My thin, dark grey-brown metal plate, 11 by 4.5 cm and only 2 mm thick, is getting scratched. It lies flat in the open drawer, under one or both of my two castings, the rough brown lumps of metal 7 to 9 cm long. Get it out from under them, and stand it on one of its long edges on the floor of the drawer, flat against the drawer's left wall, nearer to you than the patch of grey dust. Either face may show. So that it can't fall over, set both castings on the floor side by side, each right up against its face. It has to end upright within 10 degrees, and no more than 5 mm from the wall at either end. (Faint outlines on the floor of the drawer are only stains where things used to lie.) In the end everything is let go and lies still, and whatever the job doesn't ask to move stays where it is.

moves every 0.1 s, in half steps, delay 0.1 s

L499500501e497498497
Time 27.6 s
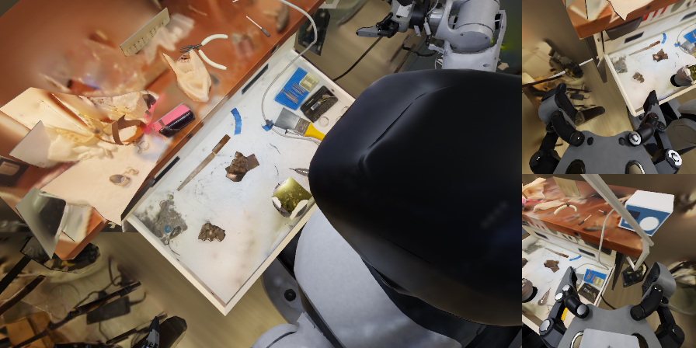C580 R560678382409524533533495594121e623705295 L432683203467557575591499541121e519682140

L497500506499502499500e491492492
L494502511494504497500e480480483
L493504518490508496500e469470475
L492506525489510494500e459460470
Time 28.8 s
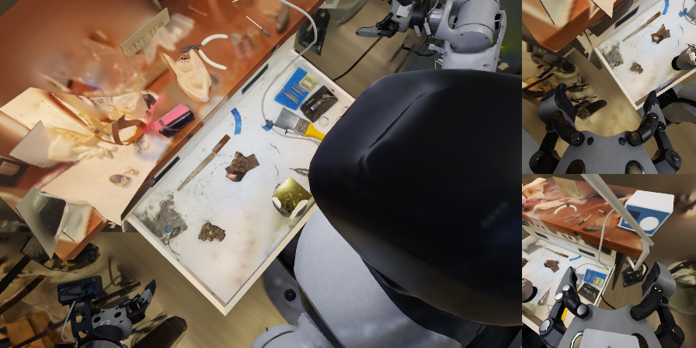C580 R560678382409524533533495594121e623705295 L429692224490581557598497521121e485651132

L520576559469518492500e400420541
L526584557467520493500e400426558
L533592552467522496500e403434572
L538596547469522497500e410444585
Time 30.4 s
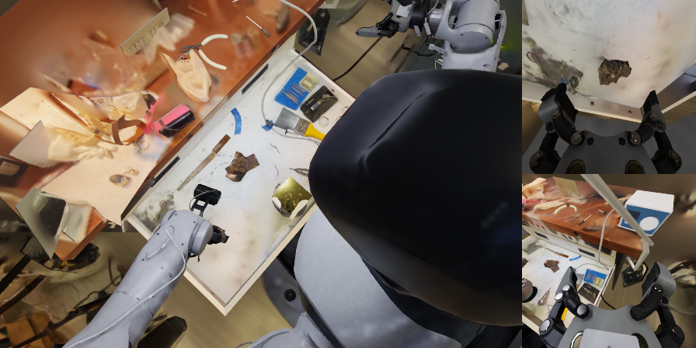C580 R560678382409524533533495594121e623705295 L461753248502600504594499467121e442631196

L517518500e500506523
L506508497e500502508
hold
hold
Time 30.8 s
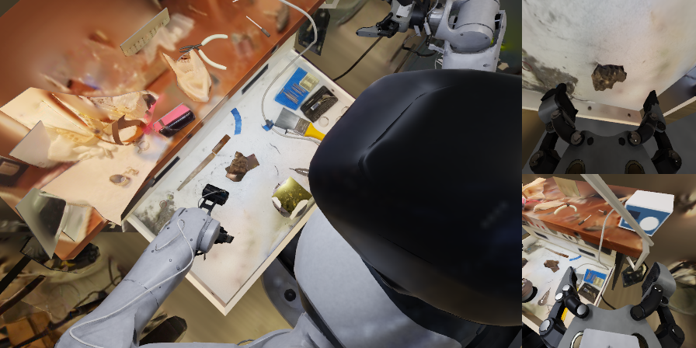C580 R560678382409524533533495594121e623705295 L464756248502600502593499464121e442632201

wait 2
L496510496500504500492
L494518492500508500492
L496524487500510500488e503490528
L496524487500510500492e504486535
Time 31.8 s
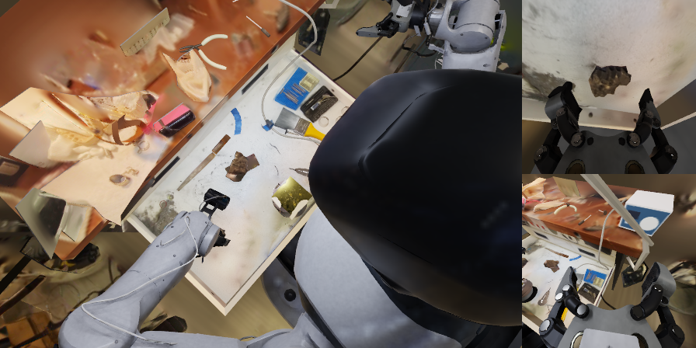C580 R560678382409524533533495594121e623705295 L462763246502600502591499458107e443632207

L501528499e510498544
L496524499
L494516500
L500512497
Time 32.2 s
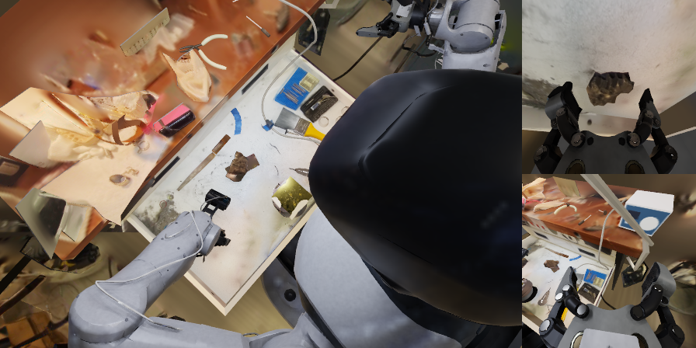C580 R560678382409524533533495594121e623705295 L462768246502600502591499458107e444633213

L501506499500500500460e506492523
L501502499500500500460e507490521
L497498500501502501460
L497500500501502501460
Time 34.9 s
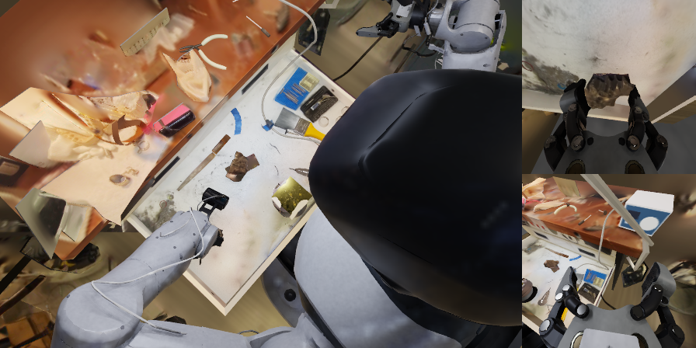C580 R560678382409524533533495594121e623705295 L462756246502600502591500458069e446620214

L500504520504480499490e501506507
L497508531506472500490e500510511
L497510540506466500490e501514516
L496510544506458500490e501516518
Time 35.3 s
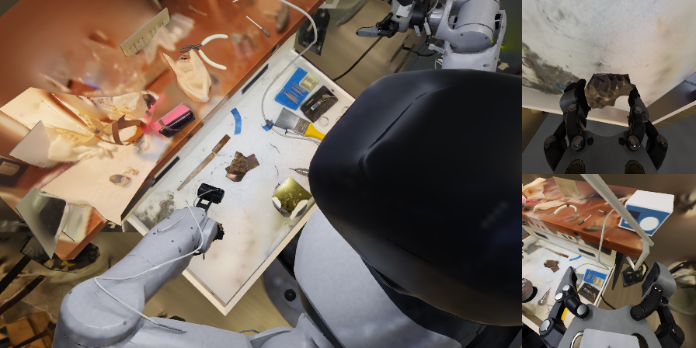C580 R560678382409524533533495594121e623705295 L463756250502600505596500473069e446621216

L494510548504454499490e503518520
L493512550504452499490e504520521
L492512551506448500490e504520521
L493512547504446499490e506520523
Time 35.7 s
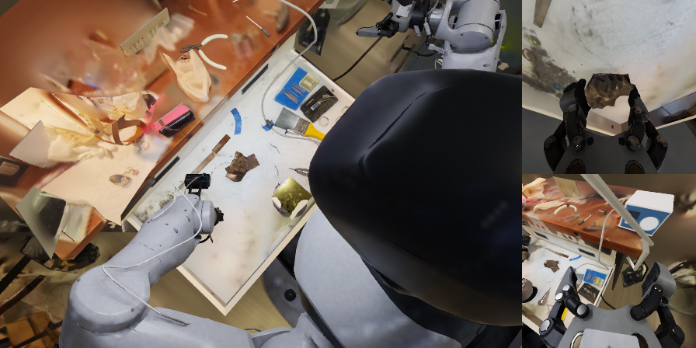C580 R560678382409524533533495594121e623705295 L462759261499600510599499513069e447625220

L494512542501446499490e506522523
L496512535499448499490e507522521
L500512531497452497490e506522520
L503512525496454499490e507522518
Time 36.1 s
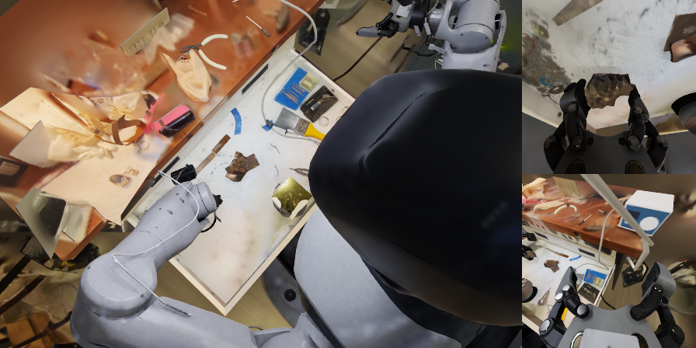C580 R560678382409524533533495594121e623705295 L461760268497600509589498546069e448628224

L507510521494458497490e506520517
L510508516496464496490e506516514
L507506513496472496490e506514511
L507506507494480497490e503512508
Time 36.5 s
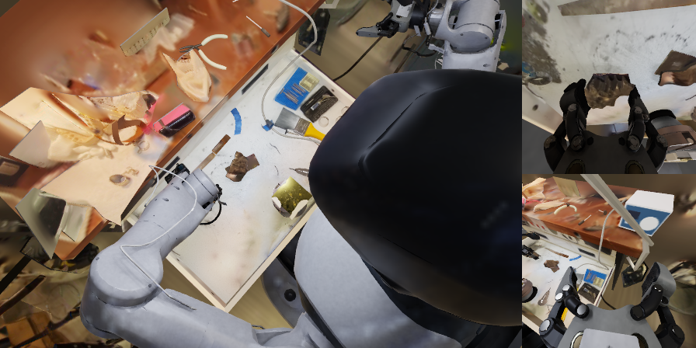C580 R560678382409524533533495594121e623705295 L463762272498600504572499569069e449631227

L507504504496488499490e503508506
L504502501e501504501
hold
hold
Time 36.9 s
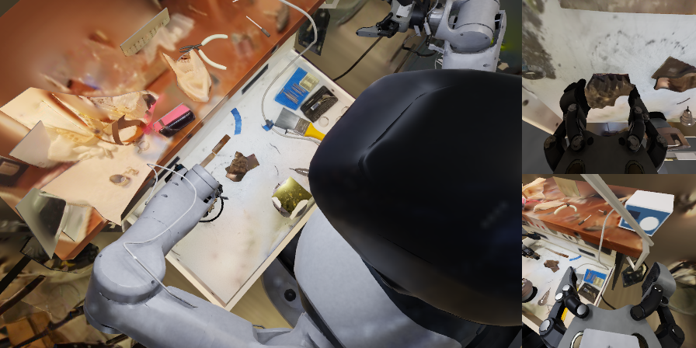C580 R560678382409524533533495594121e623705295 L464762273499600502567499574069e450633228

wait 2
L500510500
L500518500
L500522500
L500522500e513500524
L501520499e517496528
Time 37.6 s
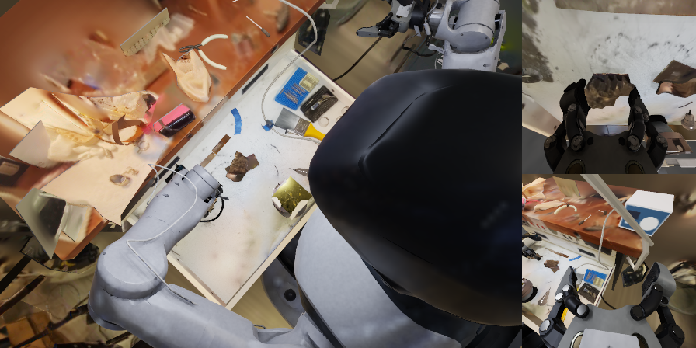C580 R560678382409524533533495594121e623705295 L464766273499600502566499575069e451635230

L497518497
L494514500
L499512499
L501506499501502501520e510494516
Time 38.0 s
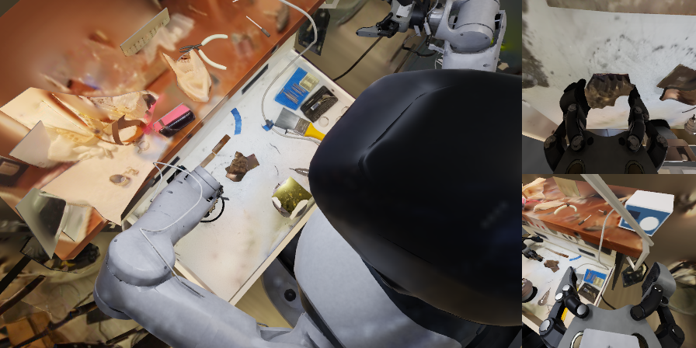C580 R560678382409524533533495594121e623705295 L464768273498600502567500575069e452635233

L500502500501502501520e510490516
L499500499500502500517
hold
hold
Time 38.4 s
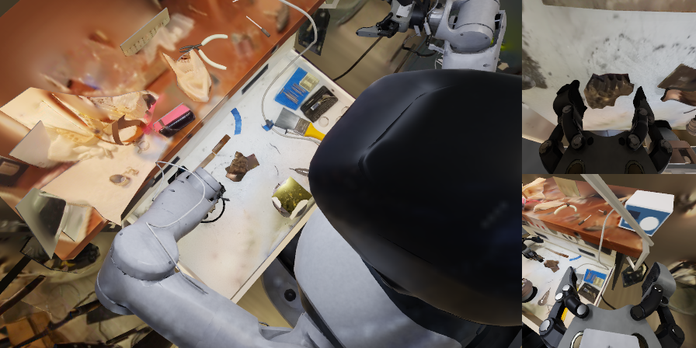C580 R560678382409524533533495594121e623705295 L464769273498600503567499574087e453635234

hold
hold
L500490500
L500480500
L500476500
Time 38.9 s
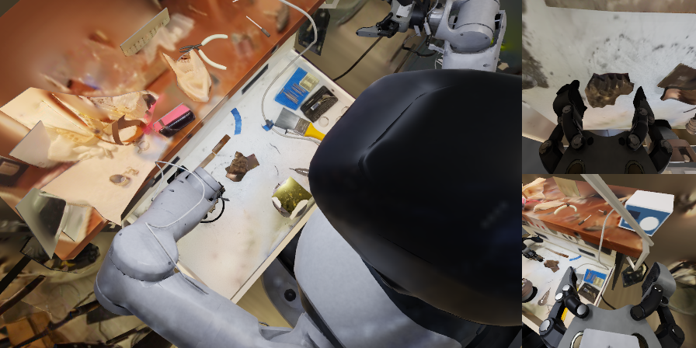C580 R560678382409524533533495594121e623705295 L464768273498600503567499574088e453633234

L500476500e510468510
L501474501e511466514
L497474500
L499476499
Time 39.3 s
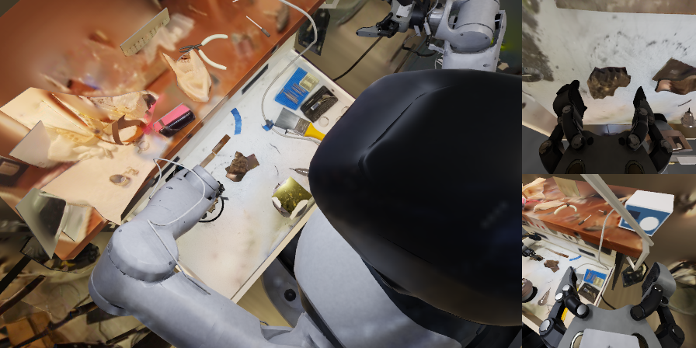C580 R560678382409524533533495594121e623705295 L464763273498600503567499574088e454628235

L500476497
L499478499500498500495
L500482500500498500495e508478506
L503484500500500500490e510480507
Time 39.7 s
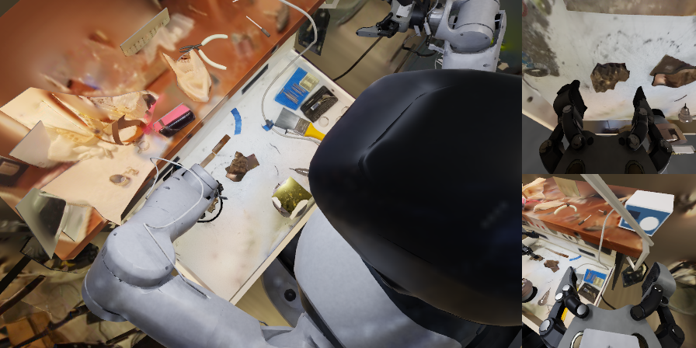C580 R560678382409524533533495594121e623705295 L464758273499600503566499575084e455624234

L499484499500502500492
L499492499500500500495
hold
hold
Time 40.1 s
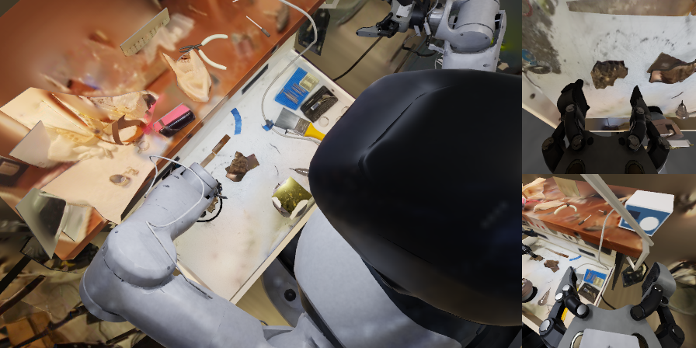C580 R560678382409524533533495594121e623705295 L464756273498600503567499574077e455621235

hold
L504500501500504500500e500502500
L513502510500512497500e500508503
L528502520500522494500e499514504
L537504528501530493500e499522504
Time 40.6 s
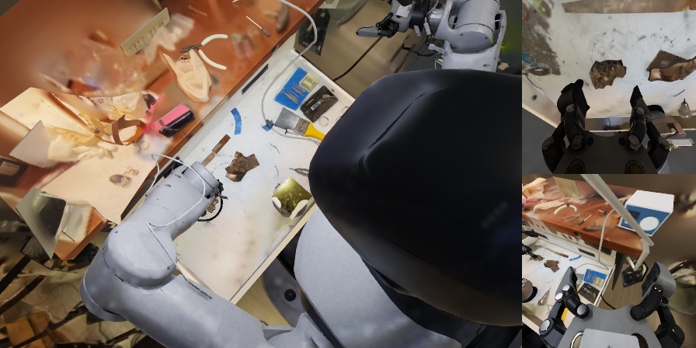C580 R560678382409524533533495594121e623705295 L465756274499600503571499570077e455622235

L541504535503536494500e499526504
L538504538501540496500e499530504
L534502537501540499500e499532504
L526500534501536501500e497530503
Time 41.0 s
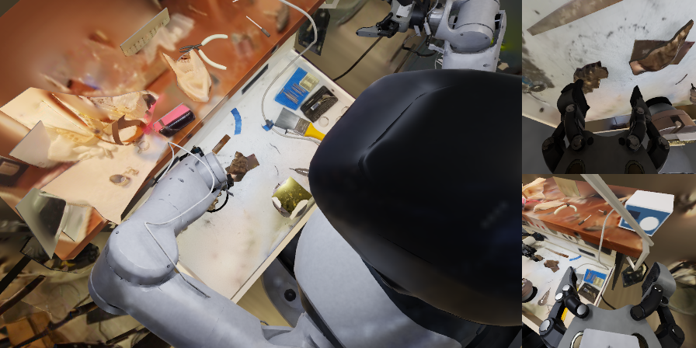C580 R560678382409524533533495594121e623705295 L471757280502600503588496548077e455627236

L518498530501532501500e499528501
L510498527500526503500e499524501
L506500523500520503500e500520503
L504500516501510501500e501514501
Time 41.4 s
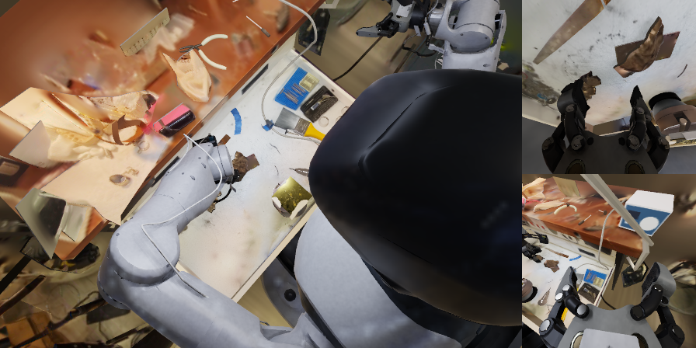C580 R560678382409524533533495594121e623705295 L473756285501600503596499528077e455631236

L504500507e500506500
hold
hold
hold
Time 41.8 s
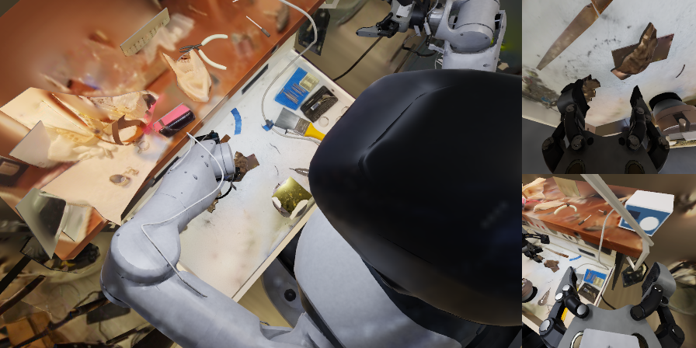C580 R560678382409524533533495594121e623705295 L474756287500600504597499525077e455633237

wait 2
L504502507500508500500e506500508
L518502530503526500500e520500525
L535502552504548499500e537500545
L544500561503564500500e548502556
L541498555499566504500e554502556
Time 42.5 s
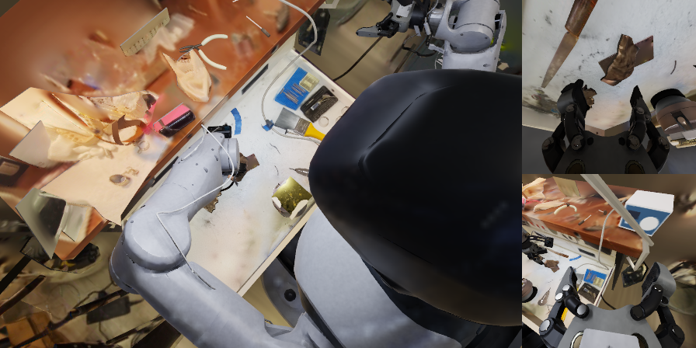C580 R560678382409524533533495594121e623705295 L480757295503600505600497494077e461633243

L535496544497558506500e551500548
L521496530499538504500e535500532
L504498513499514501500e516500513
L497498503
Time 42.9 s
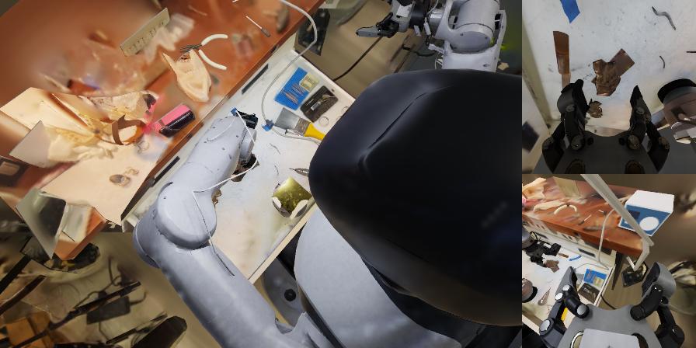C580 R560678382409524533533495594121e623705295 L485756301502600503594499467077e468633250

hold
hold
hold
L499508493499498501500
L496516487
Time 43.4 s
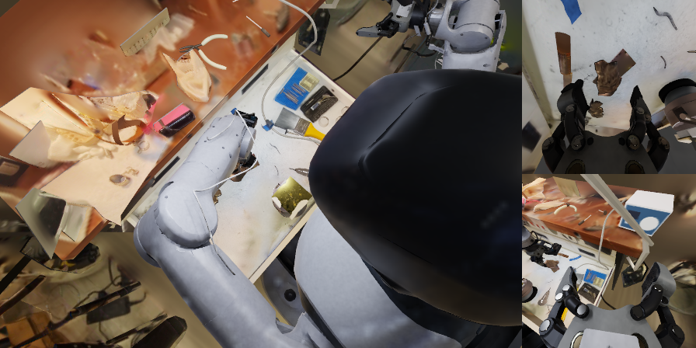C580 R560678382409524533533495594121e623705295 L484756301502600503594499467077e468633251

L496520484500496500500
L499522484500494500500e510498507
L497524489e516500513
L496524493
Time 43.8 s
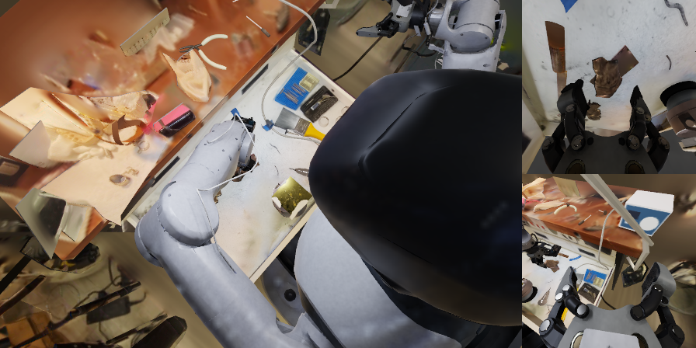C580 R560678382409524533533495594121e623705295 L484761298502600502595499470077e469635251

L496524499
L501526499
L503526500
L503528500e518514513
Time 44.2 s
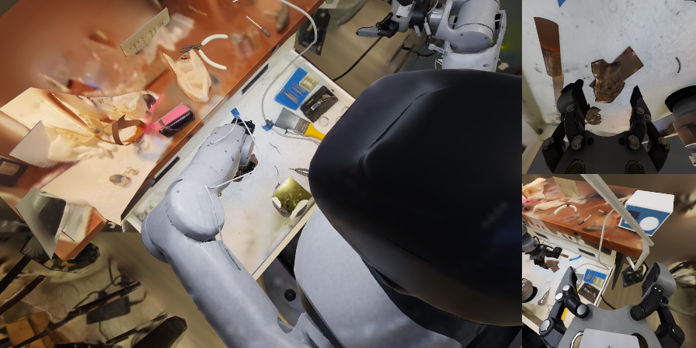C580 R560678382409524533533495594121e623705295 L483765298501600502595500470077e470637252

L501520499e518506513
L499512499
L499506501501500501460
L503504500500500500460
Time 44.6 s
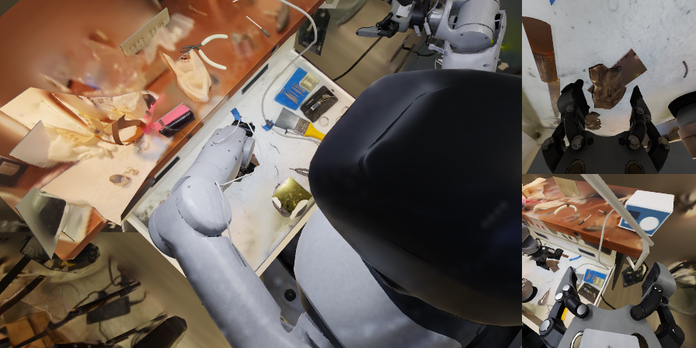C580 R560678382409524533533495594121e623705295 L483768298501600502595500470071e473638254

L501502499500502500460
L501502499500502500460
L501502499500500500460
L501502499500500500460
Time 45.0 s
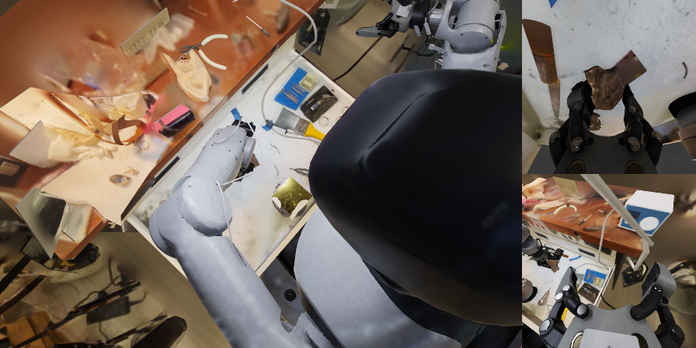C580 R560678382409524533533495594121e623705295 L483768299501600503595500469048e473638254

L501492499
L501482499
L499472501
L494468506
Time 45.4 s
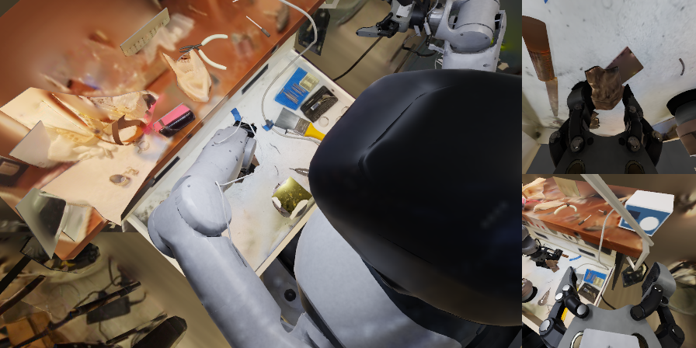C580 R560678382409524533533495594121e623705295 L484766297501600502595499469048e472637254

L497470506
L499470504
L497470506
L497470506
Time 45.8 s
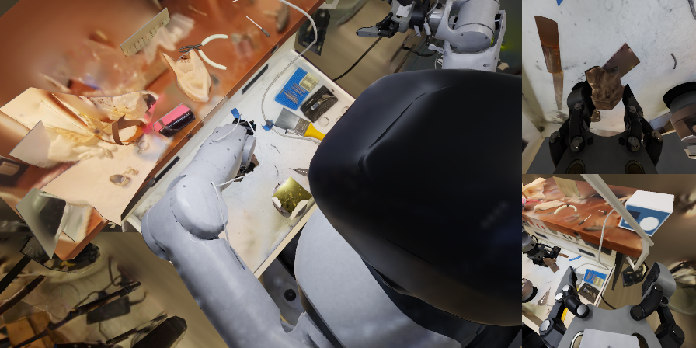C580 R560678382409524533533495594121e623705295 L484761298501600502595500469048e472632253

L497470506e504470501
L499470504e506470500
L496480504
L499490504
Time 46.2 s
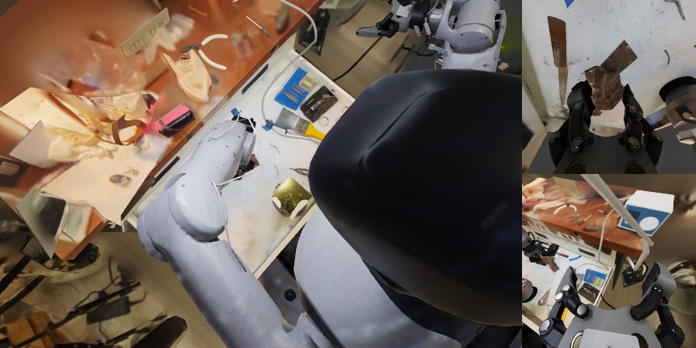C580 R560678382409524533533495594121e623705295 L483756298501600502595500469048e472628253

L499496504
L499496504
L499496504
L499496504
L499496504
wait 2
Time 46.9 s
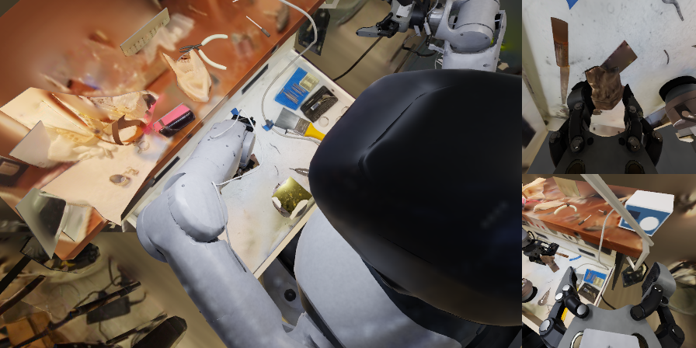C580 R560678382409524533533495594121e623705295 L483756298501600502595500469048e472627253

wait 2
L496500490e496496496
L483498463497506503490e484486487
L469496429496512507490e473474473
L466492401496514507490e465462462
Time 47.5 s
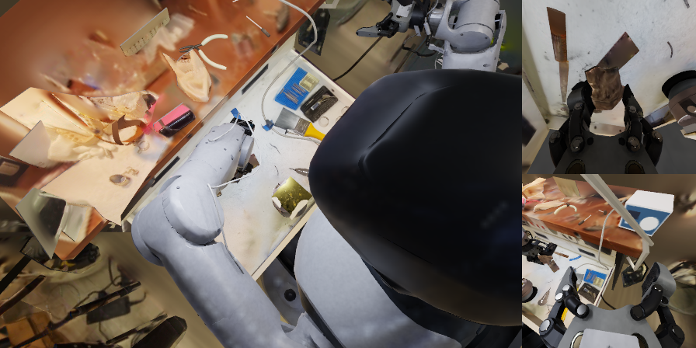C580 R560678382409524533533495594121e623705295 L481755294500600502594501466048e470625251

L476486383496518504490e460454452
L490480377497520500490e459452445
L508474384499518496490e463454444
L521472400501516493490e469460446
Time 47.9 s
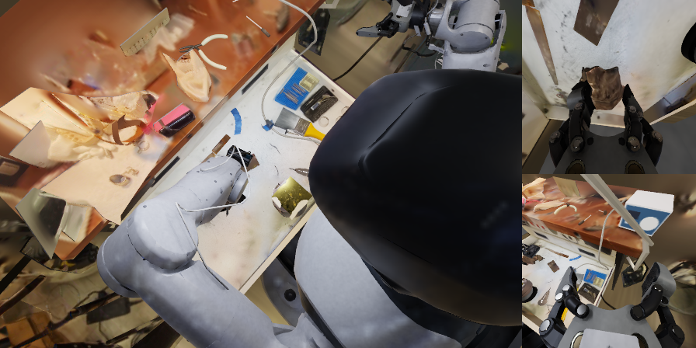C580 R560678382409524533533495594121e623705295 L477752272498600500589502455048e462617242

L527476422504514493490e477468455
L521484450501508496490e487480473
L510494479e496492490
L501498496
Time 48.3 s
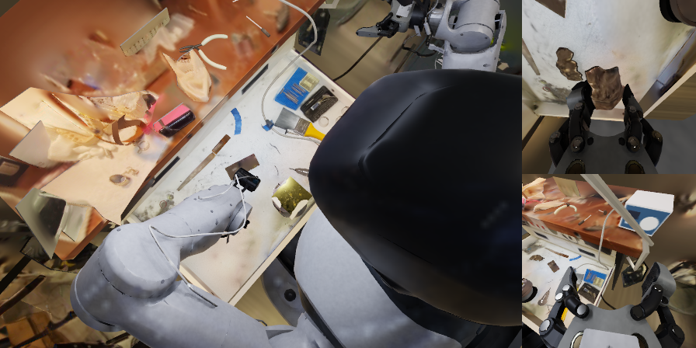C580 R560678382409524533533495594121e623705295 L481748258502600502585499448048e458611234

hold
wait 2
L493506487501502501490e497502497
L482516456499508504490e494504494
L472528415496514507490e489508489
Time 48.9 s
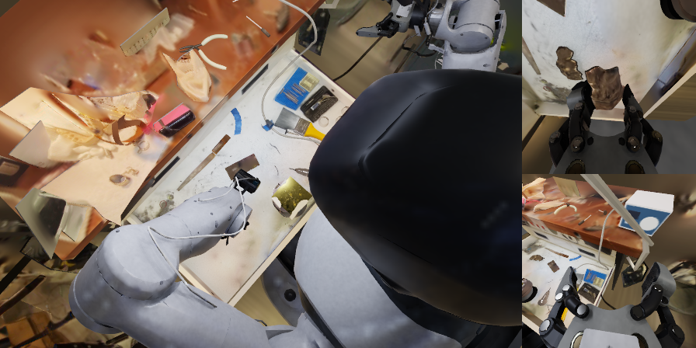C580 R560678382409524533533495594121e623705295 L480749257501600502584501446048e458611233

L474534384497518506490e484512484
L488532364496520501490e483514483
L505522359496520496490e484514482
L521512371497518492490e484514482
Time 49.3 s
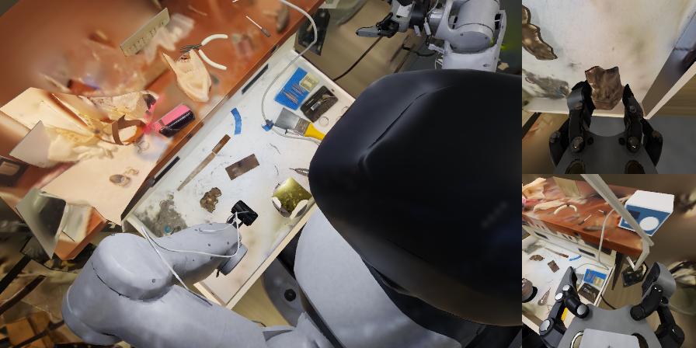C580 R560678382409524533533495594121e623705295 L475754236497600503576504435048e455613230

L525504395497514492490e487512484
L522500432496508493490e491508492
L513500470e497504497
L506500492
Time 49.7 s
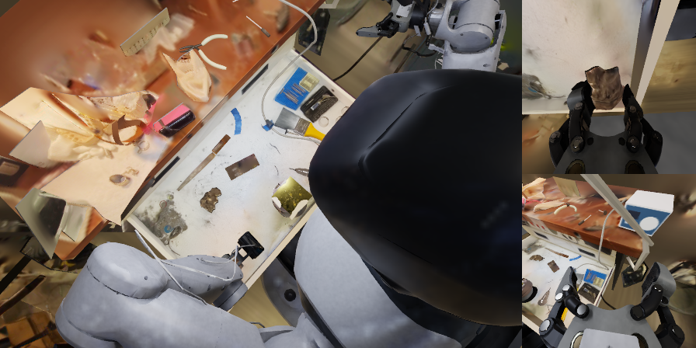C580 R560678382409524533533495594121e623705295 L478755219502600501570500428048e453614228

L504502496
L504502496
L503500497
hold
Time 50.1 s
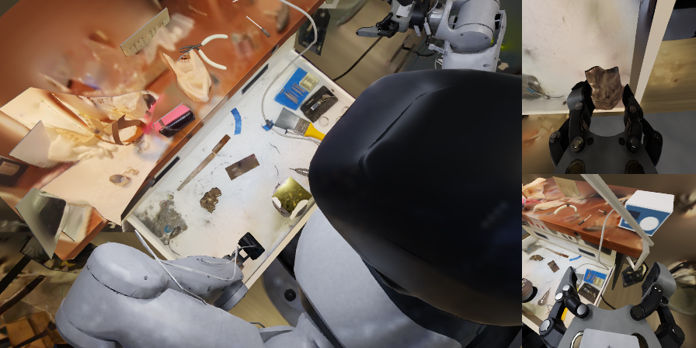C580 R560678382409524533533495594121e623705295 L479755219502600501570499428048e453616228

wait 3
L500518500e497518506
L497554500e494558517
L500584500e494588525
L506574497e499578521
L507536499e501540510
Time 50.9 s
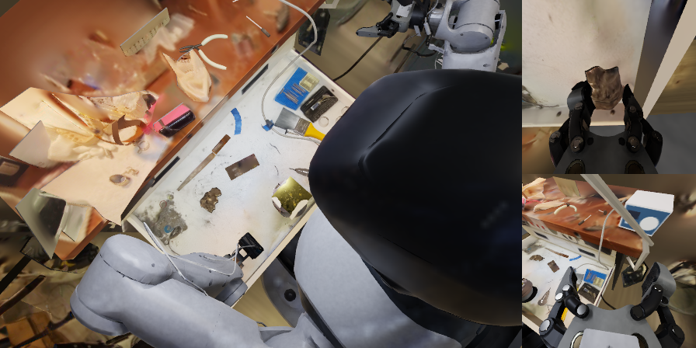C580 R560678382409524533533495594121e623705295 L478766218502600501570499428048e452625231

L501508501
hold
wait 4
R489520480496500487500
R477542460491500475500
